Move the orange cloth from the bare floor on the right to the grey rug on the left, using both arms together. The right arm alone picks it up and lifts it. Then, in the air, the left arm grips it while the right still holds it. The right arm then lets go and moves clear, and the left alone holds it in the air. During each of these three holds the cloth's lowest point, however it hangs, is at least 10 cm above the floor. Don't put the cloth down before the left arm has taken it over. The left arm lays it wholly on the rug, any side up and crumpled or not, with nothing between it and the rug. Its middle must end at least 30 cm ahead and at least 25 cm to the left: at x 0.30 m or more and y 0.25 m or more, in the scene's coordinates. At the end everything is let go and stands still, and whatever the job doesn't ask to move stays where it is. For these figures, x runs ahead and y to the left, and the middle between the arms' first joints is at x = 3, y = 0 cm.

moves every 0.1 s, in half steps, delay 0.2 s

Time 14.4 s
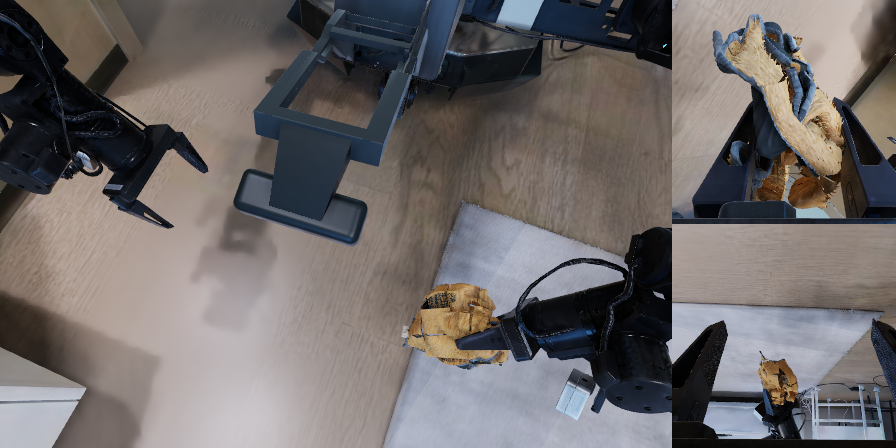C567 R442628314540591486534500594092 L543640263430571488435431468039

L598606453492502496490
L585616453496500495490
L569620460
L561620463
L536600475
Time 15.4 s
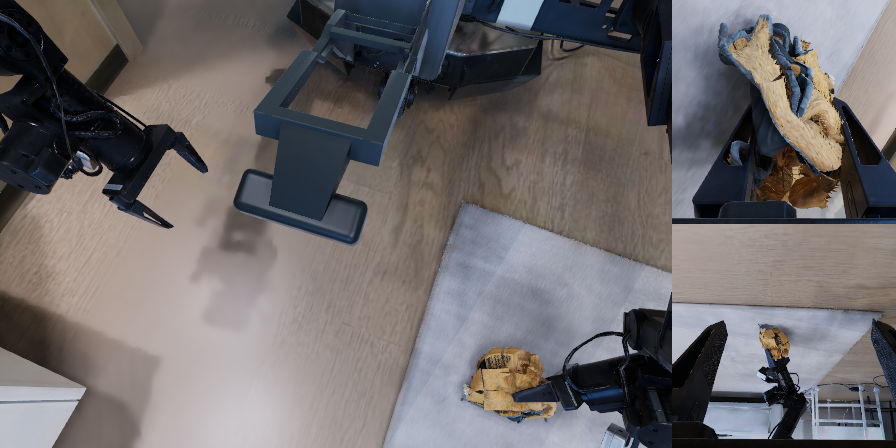C567 R442628314540591486534500594092 L573682247431571483432429481039

hold
hold
hold
hold
hold
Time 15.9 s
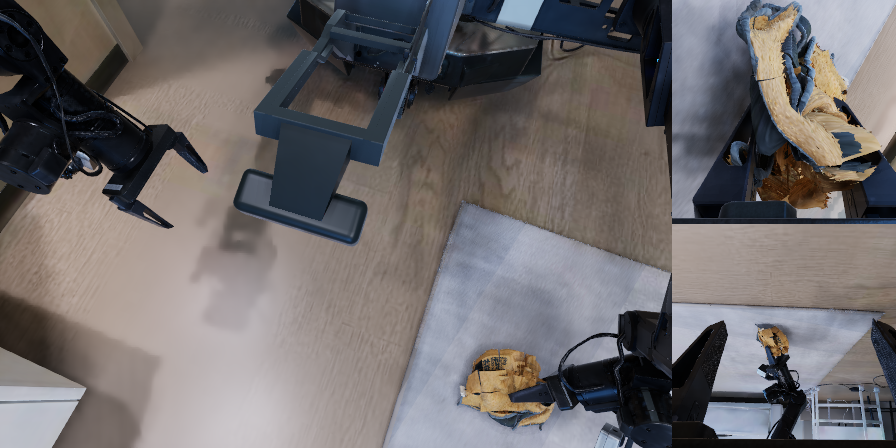C567 R442628314540591486534500594092 L573684247431571483432429481039

hold
L500500500498500501540
L500500500498500501540
L501502502500500500535
L501502502502500499515
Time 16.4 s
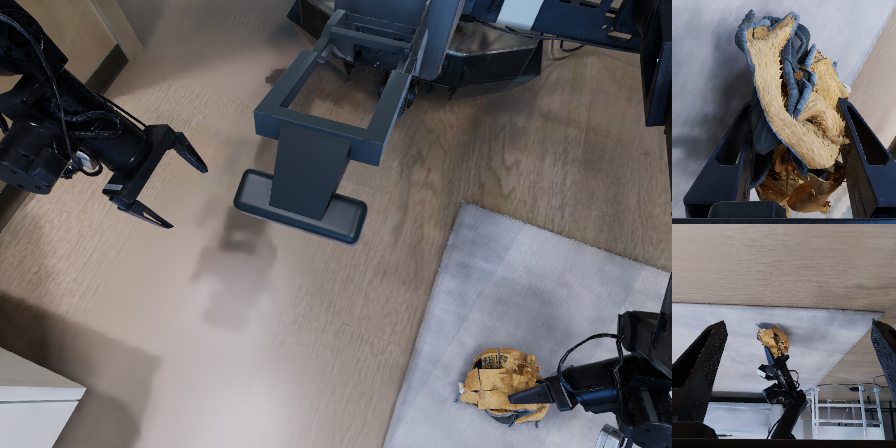C567 R442628314540591486534500594092 L573684247432571482432429482055

hold
hold
hold
hold
L514494504
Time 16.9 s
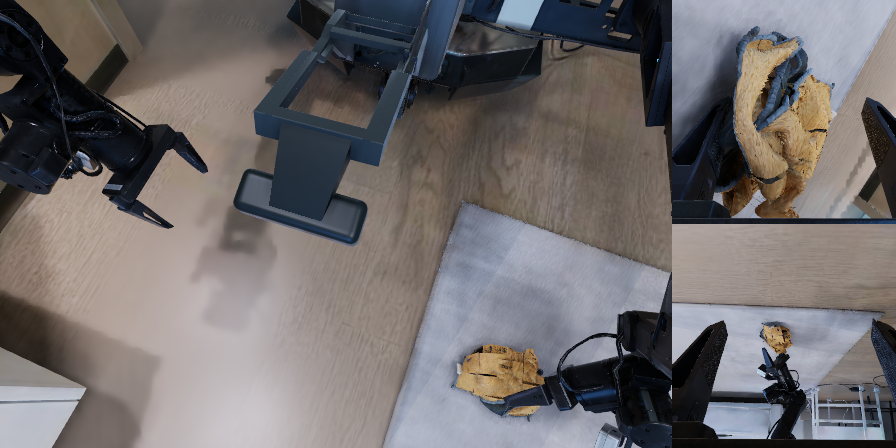C567 R442628314540591486534500594092 L573684247432571482431430481079

L528488508
L553476514
L572468520
L576452519503498491500
L567440518505498484500
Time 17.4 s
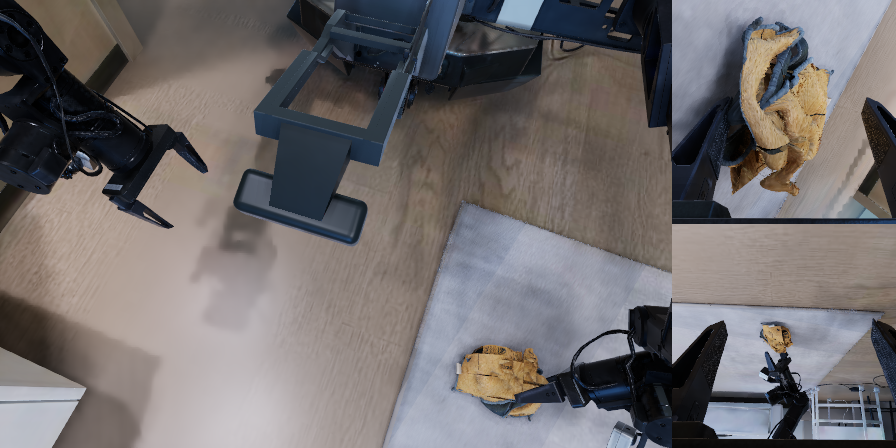C567 R442628314540591486534500594092 L578681248431570482432429482079

L550412511506498473500
L537394504506500466500
L524406503508500472500
L520430502506498479500
L513466506504496488500
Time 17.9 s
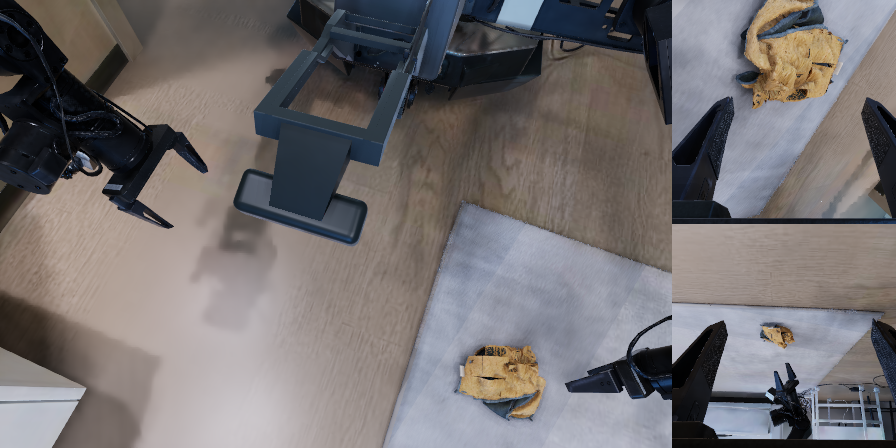C567 R442628314540591486534500594092 L591664252445582486420443480079

L508488504503496495500
L503498503
L505500503
L505500503
L505498503
L503500503
hold
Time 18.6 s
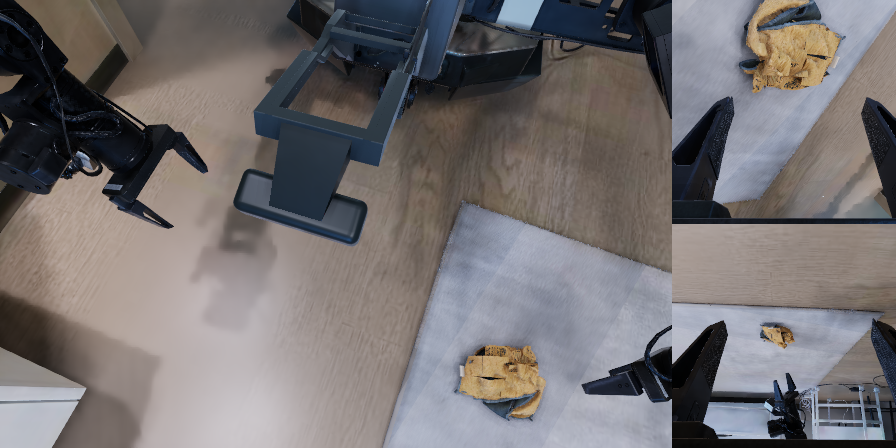C567 R442628314540591486534500594092 L593657252451586487417449478079

hold
hold
hold
hold
hold
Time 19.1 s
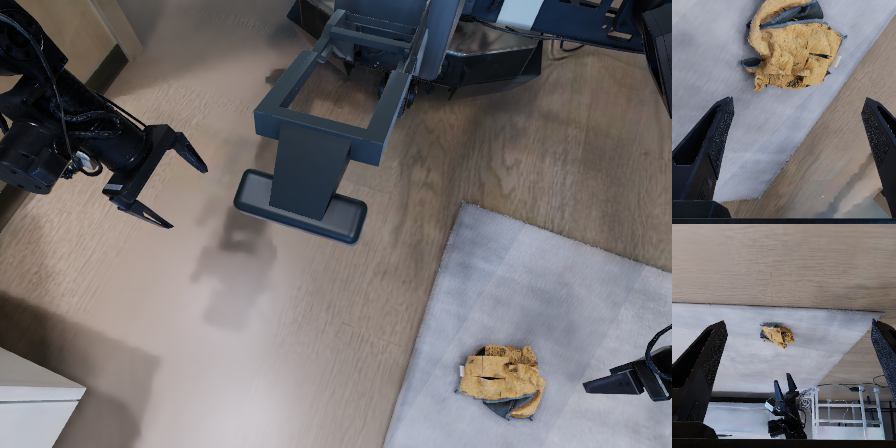C567 R442628314540591486534500594092 L593657252451586487417449478079

hold
hold
hold
hold
hold
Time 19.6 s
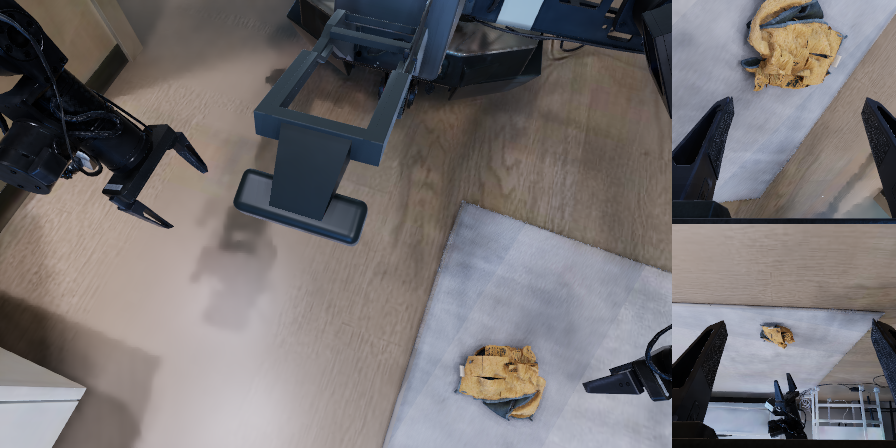C567 R442628314540591486534500594092 L593657252451586487417449478079

hold
hold
hold
hold
hold
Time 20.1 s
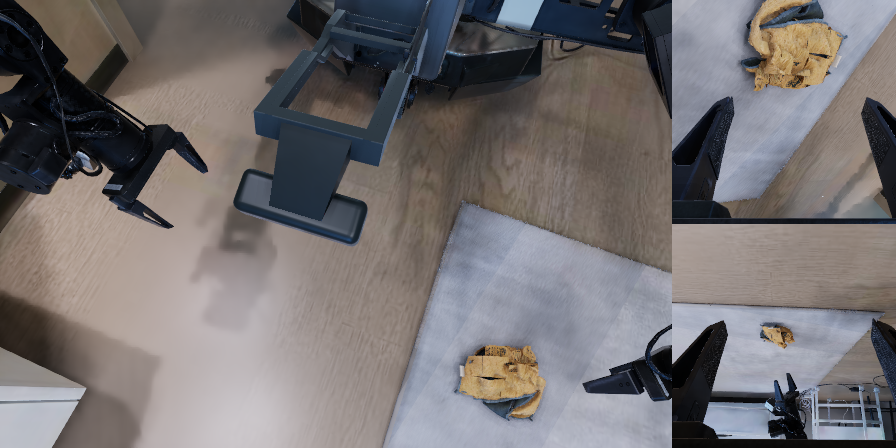C567 R442628314540591486534500594092 L593657252451586487417449478079

done
